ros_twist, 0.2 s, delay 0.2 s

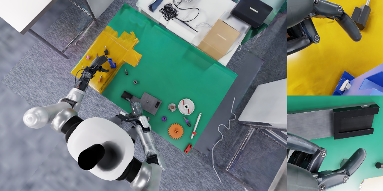R 262 64 95, -16 69 -71, 89 40 19, 104, tips 105 101 75, 61 171 146, 33 96 74, 11 104 76, -12 113 68. L 439 400 75, 51 -49 -70, -75 -66 -8, 97, tips 63 -103 115, -2 -175 153, -10 -96 73, -31 -98 75, -50 -97 68. Camera 291 -68 1117, 11 7 -99, 59 -80 1

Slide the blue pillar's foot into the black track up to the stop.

right_twist: {linear: {x: 0.000, y: 0.000, z: 0.000}, angular: {x: 0.00, y: 0.00, z: 0.00}}
right_gripper: {position: 0.104}
right_thumb: {thumb_x: 0.000, thumb_y: 0.000, thumb_z: 0.000}
right_index: {index_x: 0.000, index_y: 0.000, index_z: 0.000}
right_middle: {middle_x: 0.000, middle_y: 0.000, middle_z: 0.000}
right_ring: {ring_x: 0.000, ring_y: 0.000, ring_z: 0.000}
right_little: {little_x: 0.000, little_y: 0.000, little_z: 0.000}
left_twist: {linear: {x: 0.028, y: -0.034, z: -0.026}, angular: {x: 0.01, y: 0.00, z: 0.01}}
left_gripper: {position: 0.052}
left_thumb: {thumb_x: -0.027, thumb_y: -0.042, thumb_z: -0.042}
left_index: {index_x: 0.009, index_y: 0.059, index_z: -0.006}
left_middle: {middle_x: 0.000, middle_y: 0.000, middle_z: 0.000}
left_ring: {ring_x: 0.000, ring_y: 0.000, ring_z: 0.000}
left_little: {little_x: 0.000, little_y: 0.000, little_z: 0.000}
